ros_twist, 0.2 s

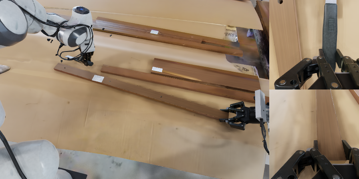R 463 -309 18, 10 81 -58, 99 -12 0, 49. L 645 450 26, 2 16 -99, 98 -22 -2, 27. Camera 0 22 765, 57 12 -82, 22 -98 0

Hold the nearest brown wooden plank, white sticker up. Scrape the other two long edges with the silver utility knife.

right_twist: {linear: {x: 0.000, y: 0.000, z: 0.000}, angular: {x: 0.00, y: 0.00, z: 0.00}}
right_gripper: {position: 0.009}
left_twist: {linear: {x: 0.000, y: 0.000, z: 0.000}, angular: {x: 0.00, y: -0.02, z: -0.02}}
left_gripper: {position: 0.000}
